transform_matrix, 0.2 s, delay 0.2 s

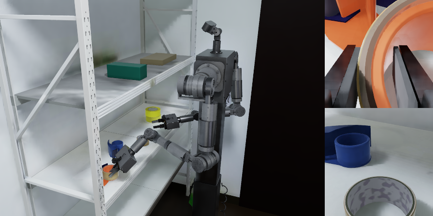R 375 41 139, 86 49 -13, 50 -87 0, 80. L 413 541 46, 55 46 -69, 65 -76 1, 15. Camera -332 1656 900, 35 -87 -34, -93 -37 0
right matrix: 0.117 0.499 0.859 0.375 0.068 -0.867 0.494 0.041 0.991 0.001 -0.135 0.139; gripper: 0.080
left matrix: 0.523 0.647 0.555 0.413 0.450 -0.763 0.464 0.541 0.723 0.007 -0.690 0.046; gripper: 0.015

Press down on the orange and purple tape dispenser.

right matrix: 0.117 0.499 0.859 0.376 0.067 -0.867 0.494 0.041 0.991 0.000 -0.135 0.139
left matrix: 0.520 0.654 0.550 0.413 0.455 -0.757 0.470 0.540 0.723 0.006 -0.691 0.042; gripper: 0.000
